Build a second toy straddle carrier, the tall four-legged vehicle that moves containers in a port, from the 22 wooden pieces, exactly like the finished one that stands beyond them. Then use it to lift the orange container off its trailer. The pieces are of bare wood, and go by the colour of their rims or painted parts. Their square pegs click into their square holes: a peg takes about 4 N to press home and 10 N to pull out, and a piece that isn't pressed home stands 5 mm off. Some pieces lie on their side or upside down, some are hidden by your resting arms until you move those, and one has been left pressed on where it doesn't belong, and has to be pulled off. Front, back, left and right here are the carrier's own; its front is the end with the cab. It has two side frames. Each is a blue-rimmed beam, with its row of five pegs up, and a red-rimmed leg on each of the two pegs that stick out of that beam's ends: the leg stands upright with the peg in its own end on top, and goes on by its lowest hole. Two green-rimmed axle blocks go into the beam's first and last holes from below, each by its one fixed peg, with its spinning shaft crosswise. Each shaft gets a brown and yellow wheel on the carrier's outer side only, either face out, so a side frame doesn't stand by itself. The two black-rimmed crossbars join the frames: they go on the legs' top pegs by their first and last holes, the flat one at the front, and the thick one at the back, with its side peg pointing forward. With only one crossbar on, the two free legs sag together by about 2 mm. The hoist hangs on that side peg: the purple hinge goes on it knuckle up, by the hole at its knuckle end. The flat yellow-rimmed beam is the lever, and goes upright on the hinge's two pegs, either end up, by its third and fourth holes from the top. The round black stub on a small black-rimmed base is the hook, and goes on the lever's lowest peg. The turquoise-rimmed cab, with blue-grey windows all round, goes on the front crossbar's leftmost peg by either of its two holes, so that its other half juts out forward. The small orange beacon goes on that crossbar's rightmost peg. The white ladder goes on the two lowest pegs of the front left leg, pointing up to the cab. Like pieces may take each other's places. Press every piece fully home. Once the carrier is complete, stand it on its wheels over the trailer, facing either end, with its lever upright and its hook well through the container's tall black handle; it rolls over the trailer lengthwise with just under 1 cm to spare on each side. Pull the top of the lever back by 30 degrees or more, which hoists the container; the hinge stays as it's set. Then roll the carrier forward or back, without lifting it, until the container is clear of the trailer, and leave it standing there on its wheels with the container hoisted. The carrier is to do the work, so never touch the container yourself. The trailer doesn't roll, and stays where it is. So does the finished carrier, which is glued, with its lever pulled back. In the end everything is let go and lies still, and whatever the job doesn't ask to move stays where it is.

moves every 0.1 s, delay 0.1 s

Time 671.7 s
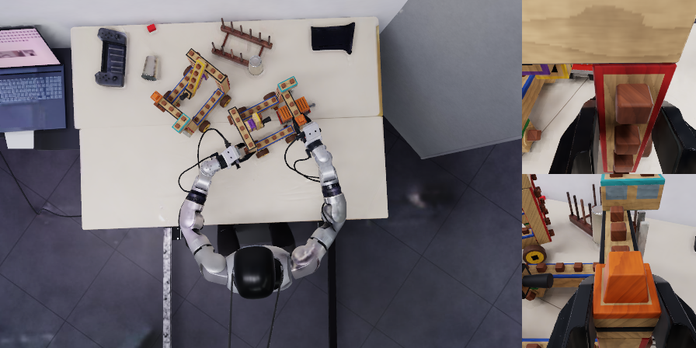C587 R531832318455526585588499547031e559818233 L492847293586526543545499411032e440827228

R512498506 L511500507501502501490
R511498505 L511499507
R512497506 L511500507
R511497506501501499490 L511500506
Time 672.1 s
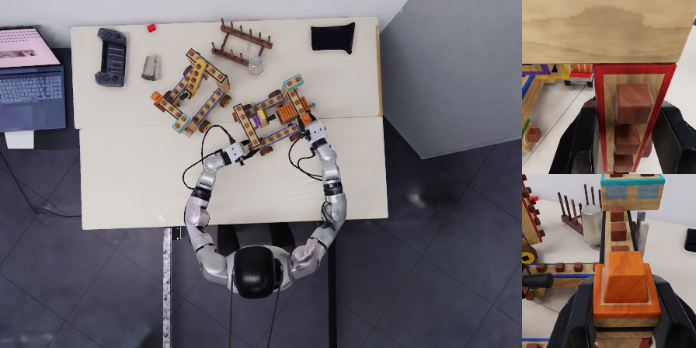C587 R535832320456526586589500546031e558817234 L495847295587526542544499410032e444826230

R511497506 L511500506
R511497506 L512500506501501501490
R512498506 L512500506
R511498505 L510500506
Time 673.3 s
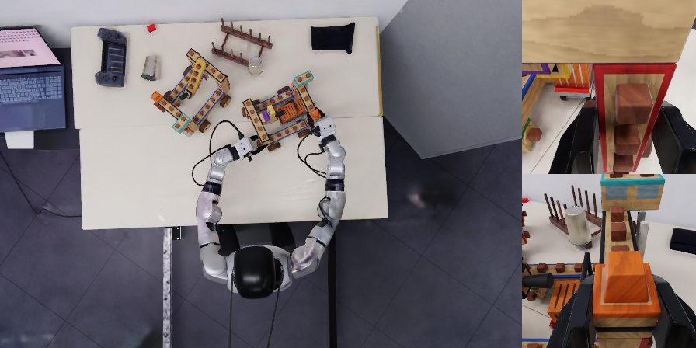C587 R542832323457526587590500544031e555815237 L502847299587526541543499410032e453824234

R499497501
R499497501
R500498501
R500498501
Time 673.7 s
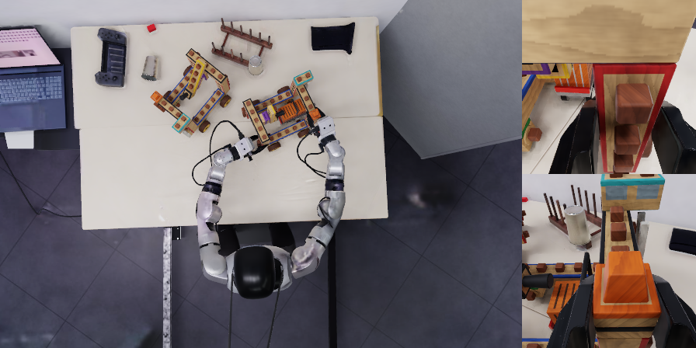C587 R542832323458526587590499544031e555815237 L502847299587527541543499410032e453824234

hold
hold
hold
R500499499 L501500498
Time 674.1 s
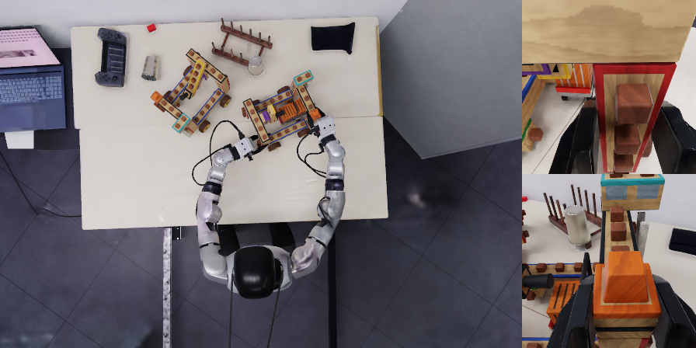C587 R542831323458526587590499544031e556815236 L502847299587527542543500410032e453824234

R500499497 L501500496
R500499495 L501500494
R501500493 L501500492
R502499492 L502500492
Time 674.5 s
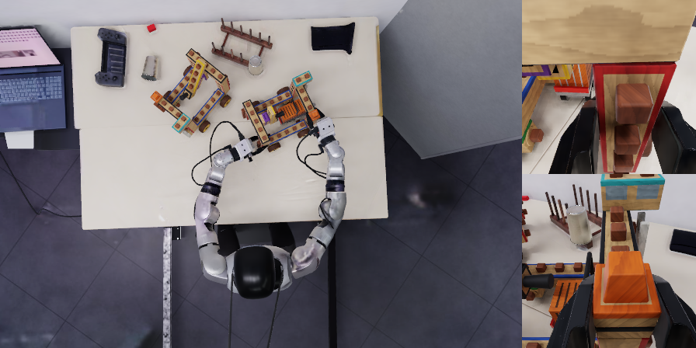C587 R541831322457526587589498545031e557816235 L502847298587527541543500410032e451825233

R502499492 L502499491
R502499492 L502499492
R501499492 L501499491
R502500492 L502499491
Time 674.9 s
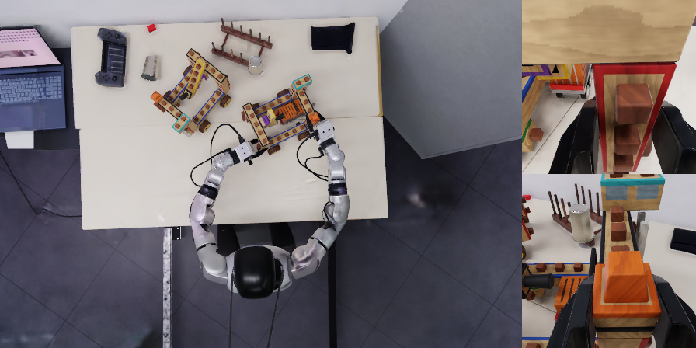C587 R541831319457526587589498545031e560817233 L502847295587528542543501410032e447826231

R503500492 L502499491
R503500492 L502499491
R503500492 L502499491
R503500492 L502499491
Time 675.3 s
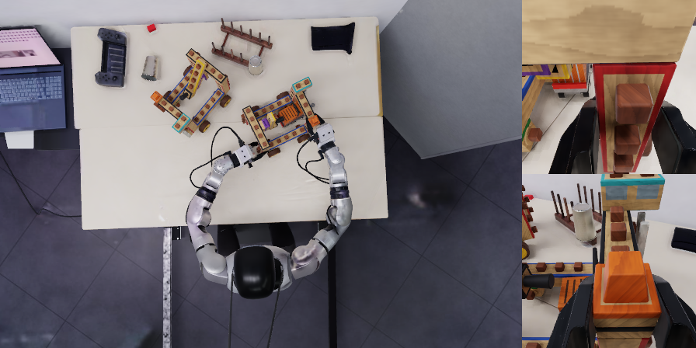C587 R541831316457525587589498545031e563817230 L502846292587528542543501410032e444827230

R504500491499501500490 L503499491
R504500491 L503499491
R503500491 L503499491
R503500492 L502499491
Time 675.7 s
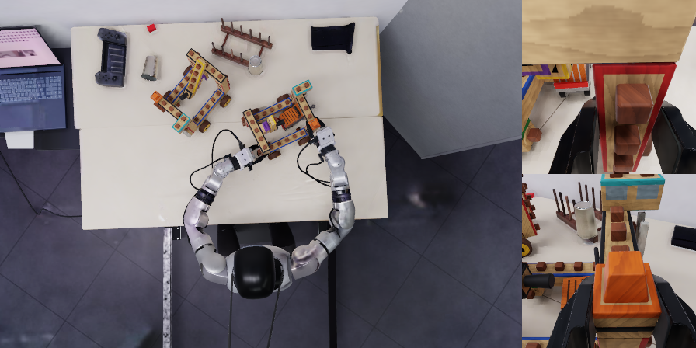C587 R541831313457526587589497545031e566817227 L502846289587528542543501410032e441828228

R503500492 L502499491
R503500492 L502499492
R504500493 L502499492
R504500494 L502499494
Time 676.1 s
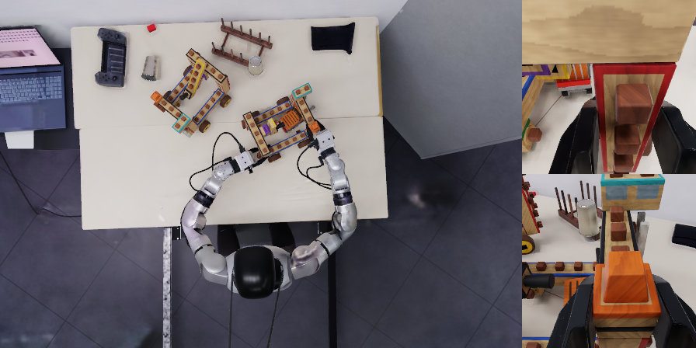C587 R541831311457526587589497545031e567817226 L502846287586528542543501410032e439828227

R504500496 L501499495
R504500497 L501498497
R504499498 L501498498
R504499499 L501498499
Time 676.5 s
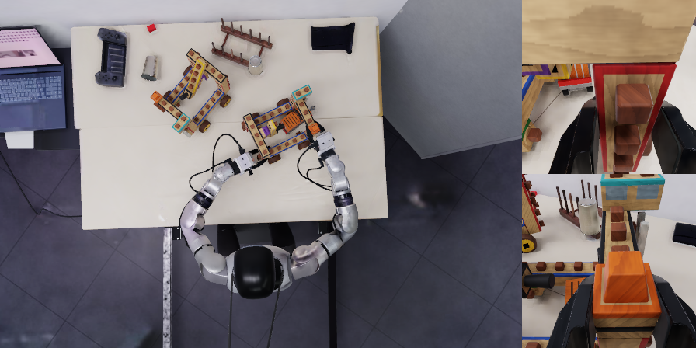C587 R541831310457526587589497545031e568818225 L502846286586528542543501410032e439829226

R504499499 L501498499
R504499499 L501499499
R504499500 L501498499
R503499500
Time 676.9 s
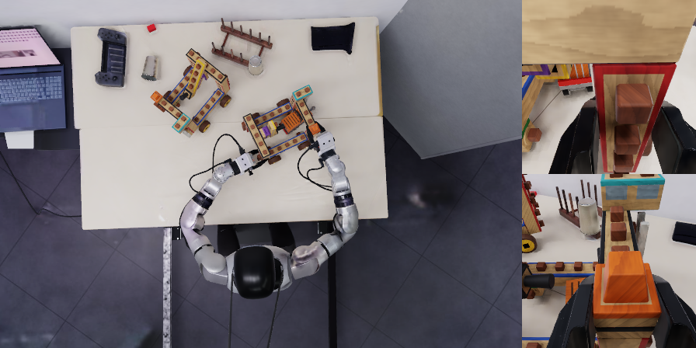C587 R541831310457526587589498545031e568818224 L502846286587528541543500410032e439829226

R502499500
R502500500
hold
hold
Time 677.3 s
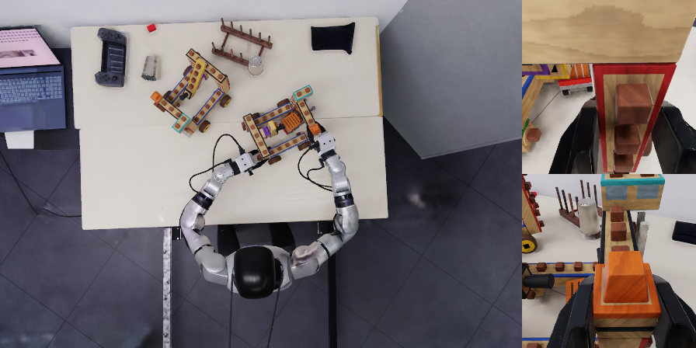C587 R542831310457526587590499544031e568817225 L503846286587527541543500410032e439829227

R502500502 L502499502
R504500503 L503499503
R506500504 L505500504
R505500506500500500490 L505499506500501500490
R505500507 L505500507
R505501507 L505501506
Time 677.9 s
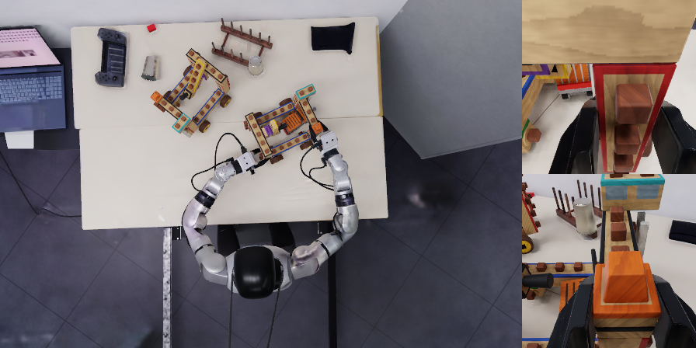C587 R544831311458526587590499544031e568817225 L505846287587527541542499409032e441829227

R503501502 L504501502
R502501499 L503501498
R501500496 L503501495
R502500494 L504501493
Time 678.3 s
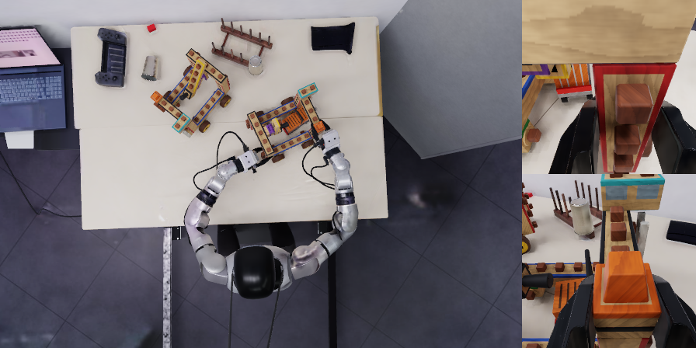C587 R546831312458526587590499544031e568817225 L506846287587527541543499410032e442829228

R502501492 L504501492
R502501492 L503501492
R501501493 L503501493
R501501494 L502501493
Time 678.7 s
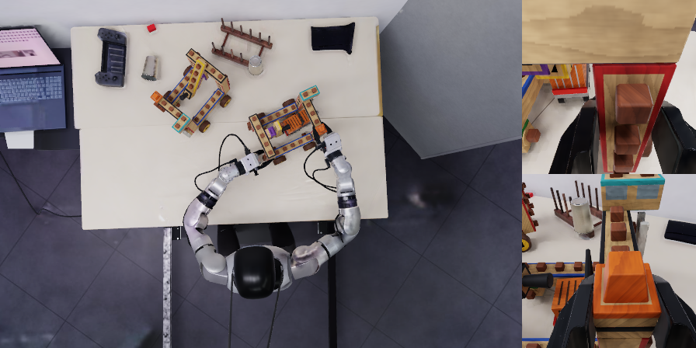C587 R547831309458526587590499544031e570817223 L508846285587526541542500409032e441830227

R501502496 L502502495
R500502497 L501502496
R500503498 L501502497
R500503498 L501502498
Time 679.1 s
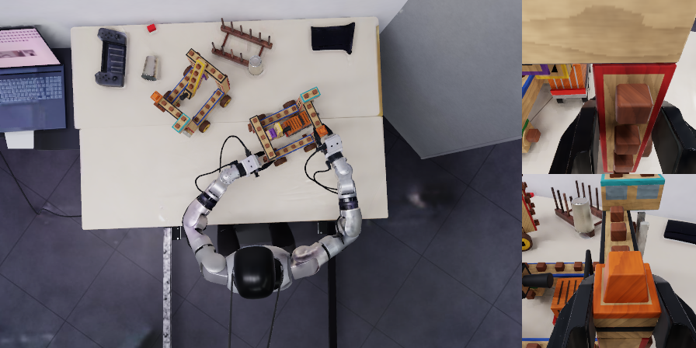C587 R547831308458525587590499544031e570817222 L508846284587527541543500409032e441830227

R499502499 L500502498
R499502499 L500502498
R499503499 L500502498
R499502499 L500502499
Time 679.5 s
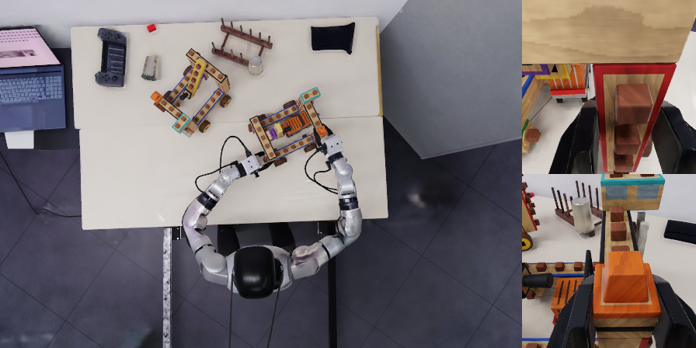C587 R547831308458525587590499544031e570817222 L508846284587527541543500410032e440830227

R500502500 L500502499
hold
R500502500
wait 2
R498502501499499500490 L499501501499499500490
R497502502 L498501502
R495502504 L496501502
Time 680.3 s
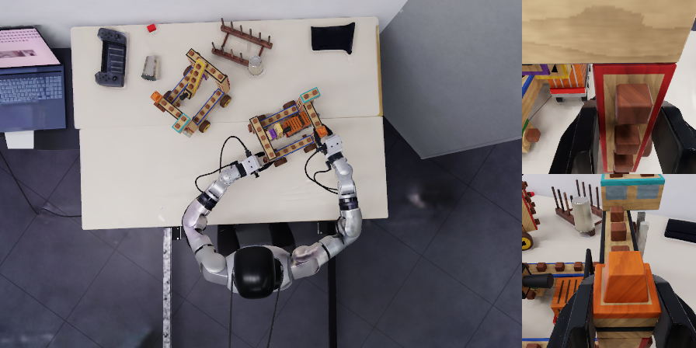C587 R547831308457526587590499544031e570817222 L508846284587527541543499410032e440830227

R493501506499498500490 L494501503499498500490
R491500505 L493500502
R489500503 L491500501
R487501498500498499490 L489501497
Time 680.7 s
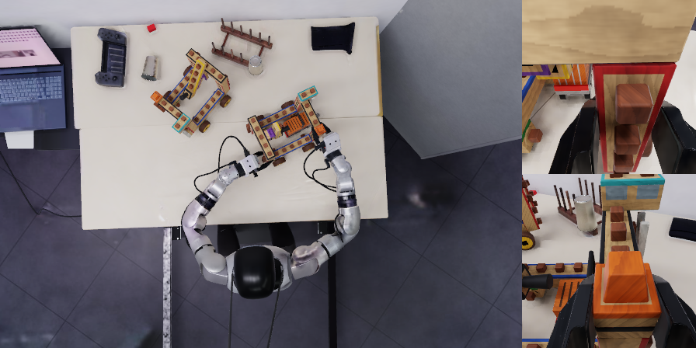C587 R545831309456527586589500546031e569817224 L506846284587527542544499410032e439830226

R485501496 L487501495499498500490
R484501494 L487501493
R484501493 L488501492
R485501493 L487501492
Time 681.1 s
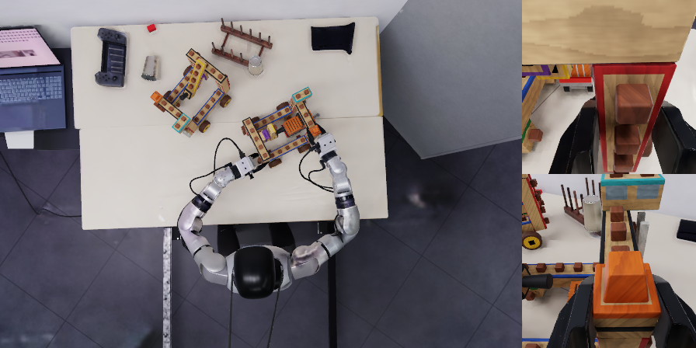C587 R540831308455527585588499547031e569817223 L502846282586527543545499411032e435830224

R486501493500499500490 L488500492500499500490
R486501493 L488500492
R486501493 L488501492500498500490
R485500493499499500490 L487500492
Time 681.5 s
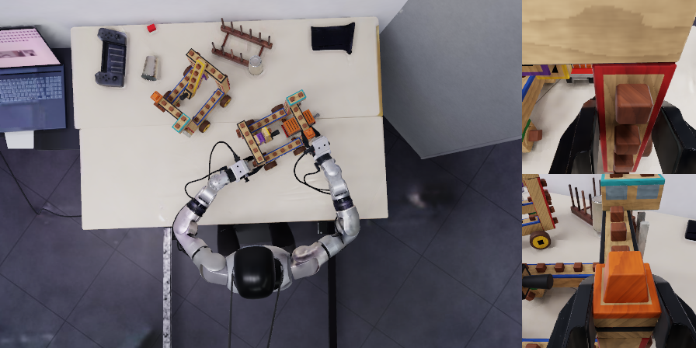C587 R535831306454527585588499548031e570818222 L497846280586527544546499411032e431829220

R485501493 L487500491
R485501492500499500490 L487500491
R485501492 L487500491500498500490
R485501492500498500490 L487500491
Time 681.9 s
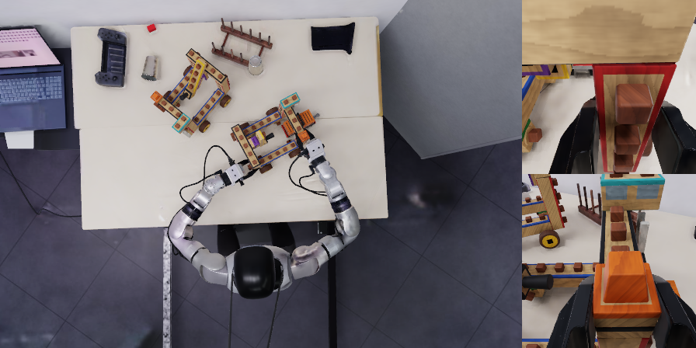C587 R530831303453527584587499549031e570818222 L492846276585527545547499412032e427829216

R484501493 L487500491
R482501492500497500490 L485500489500497500490
R480501491500497500490 L484500487500496500490
R478501490500496500490 L484500485499495500490
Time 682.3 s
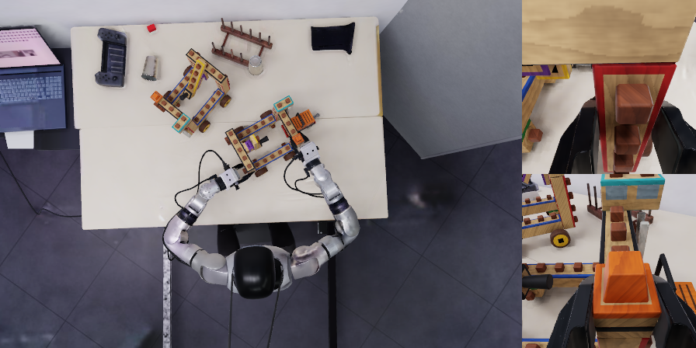C587 R525831300450527582585499552031e569819222 L488846273584527548550499413032e424828211

R478501491500496500490 L484500486499495500490
R477501491500495500490 L484500486500495500490
R477501491500495500490 L484501485500495500490
R477501491500495500490 L485501484500494500490
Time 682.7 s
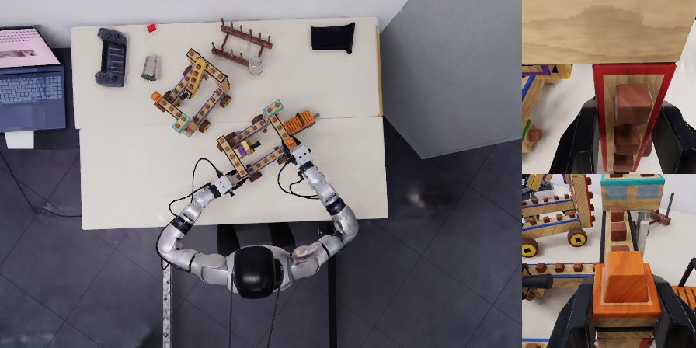C587 R518831297446527579582499557031e569820223 L482846267581527552555499416032e419825204

R477501491500494500490 L486501483500494500490
R478501491500493500490 L488501483500493500490
R478501491500492500490 L489500482500492500490
R478501491500492500490 L490501482499492500490
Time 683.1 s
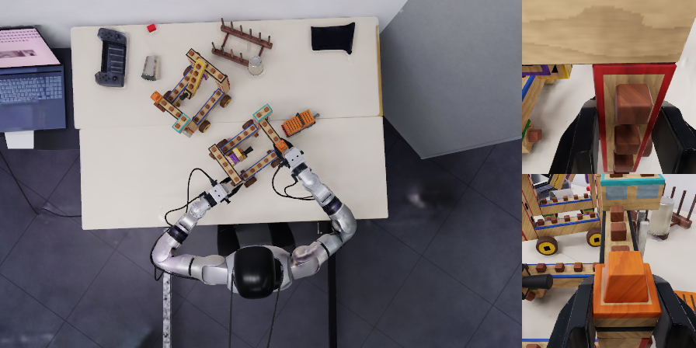C587 R509831294438527574577500564031e567821225 L477846260575527560563499422032e416820196

R477501490500492500490 L490501482499492500490
R478501490500493499490 L490501483500493500490
R478501490500493499490 L490501483500493500490
R481501490501495500490 L490501486500495501490
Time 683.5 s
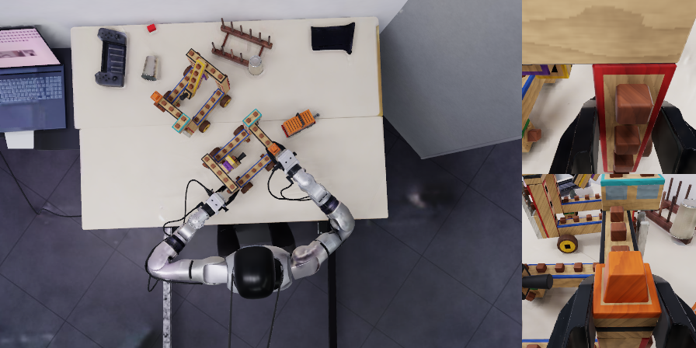C587 R503831291433528569572500570031e566821226 L474846255570527566569498427032e414816191

R484502490501497500490 L490502488
R486502490 L490502489
R487502489 L490502489
R488502489 L491502489
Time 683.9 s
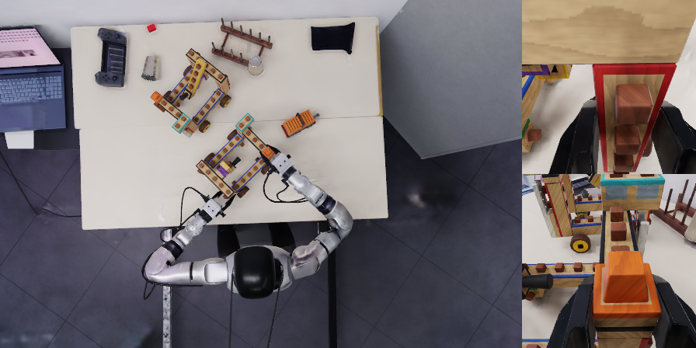C587 R499831288431527567569499572031e565822227 L470846251568528568571498429032e414810189

R489502489 L491502489
R492503493 L493503493
R495503496 L496504496
R497504498 L498505498
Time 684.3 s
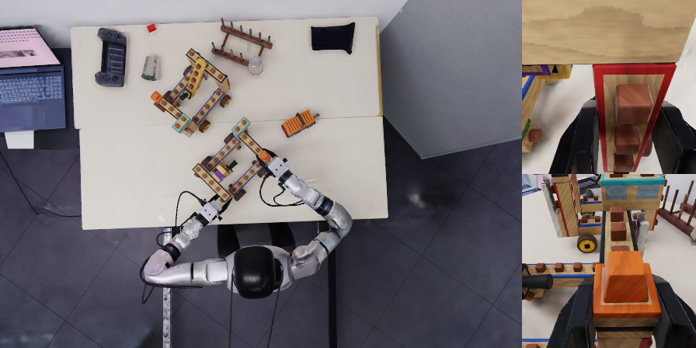C587 R497832285431527567570499572031e564822227 L468846249568527568570499429032e414807188

R497504498 L499505497
R497504498 L499504497
R497504498 L499504497
R497504498 L499504497
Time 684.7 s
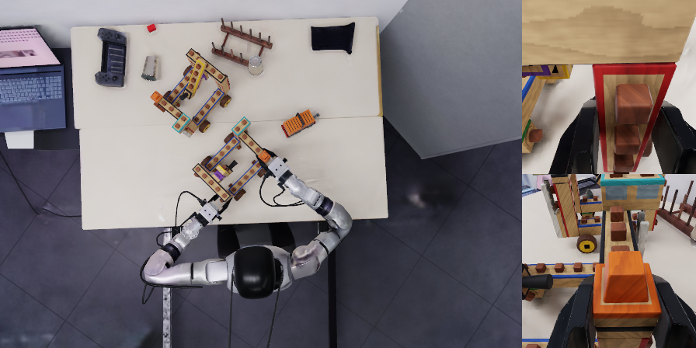C587 R497832285431526568570499571031e564823227 L468847249568527568570500429032e414807188

R497503498 L499504497
R498503498 L500504498
R499503499 L500503498
R499502499 L500503499
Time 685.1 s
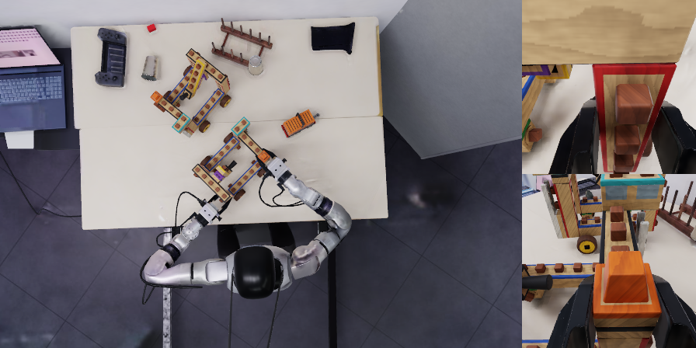C587 R496832285431526568570499571031e564823227 L468847249568527568571500429032e414807187

R499502499 L500502499
R499502499 L500502499
R499502499 L500502499
R499502499
R500502499
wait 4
R500501499499500500522
R500501500499500500521
R500501500499500500517
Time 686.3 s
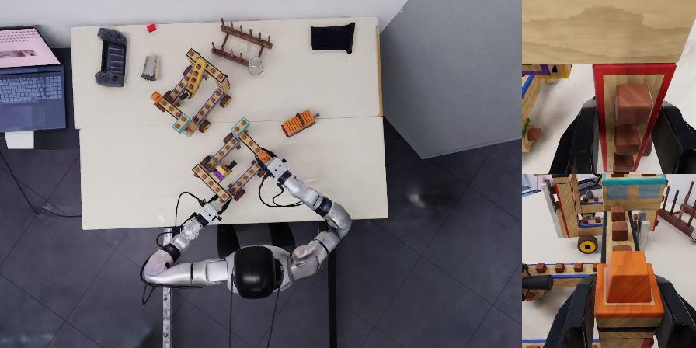C587 R495833284429527565568500573050e564823227 L468847249568527568571500429032e414808187

R504498505
R505497505
R504497505
R503497503
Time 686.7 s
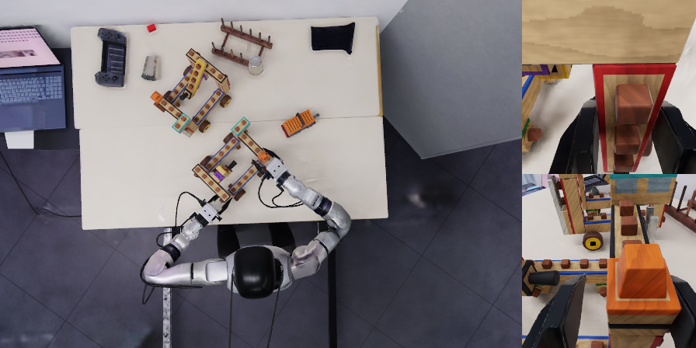C587 R495833284430528566568500573051e564823226 L468847249568527568571500429032e414808187

R508495497
R512494491
R518493481501500500519
R520493474501500500519
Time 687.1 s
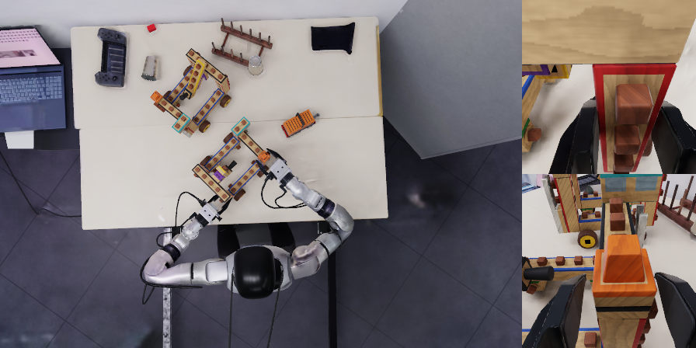C587 R500832282432528567570499571059e568822222 L468847249568527568571500429032e414808187

R526509469499503499511
R528525467497505499500
R532538481497508498500
R534540497499510497500
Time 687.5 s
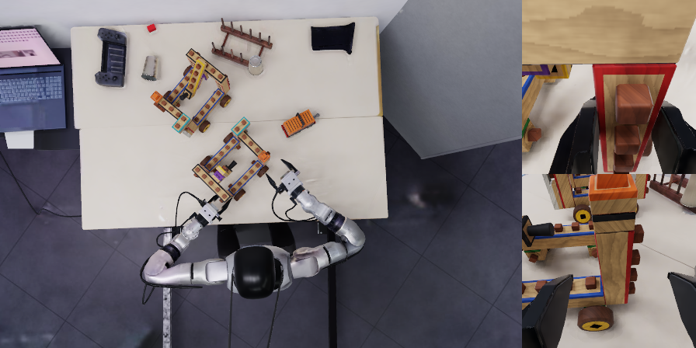C587 R512842272438534571576502565070e574821212 L468847249568527568571500429032e414808187

R536543518499511496500
R537548527497511496500
R535547539496510496500
R534545545495509495500
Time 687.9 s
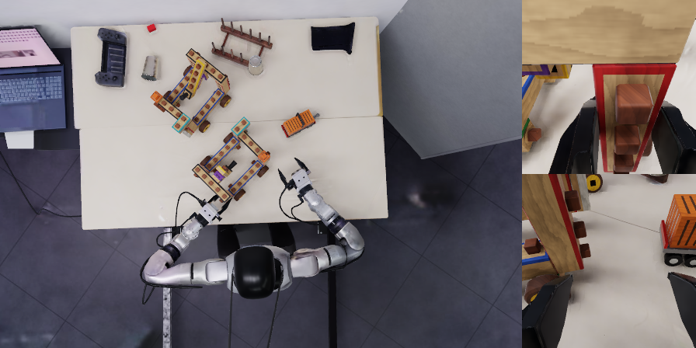C587 R524856281449537578584501554070e573826210 L468847249568527568571500429032e414808187

R529538546496507495500
R526534542496507495500
R520527531496505496500
R515521523497503496500
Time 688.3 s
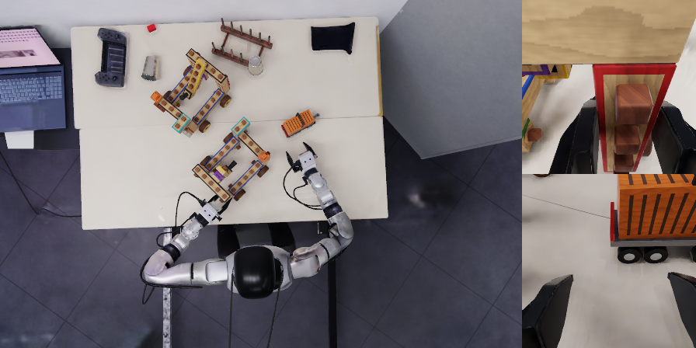C587 R532867298458542580589500546070e566831218 L468847249568527568571500429032e414808187

R509513510498501497500
R504507503
R500503499
R499502499
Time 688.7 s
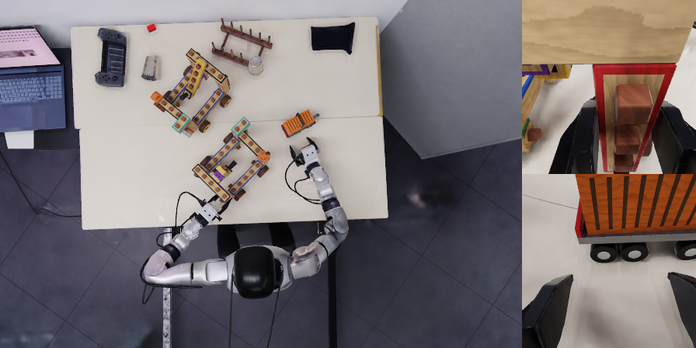C587 R534869300460543581589500545070e563832221 L468847249568527568571500429032e414808187

R498502499
R497501499
R498501499
R498500499
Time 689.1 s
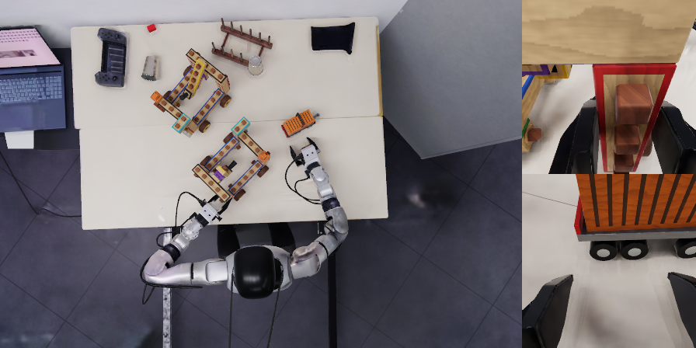C587 R534870300459544580589499545070e563832221 L468847249568527568571500429032e414808187

hold
hold
hold
hold
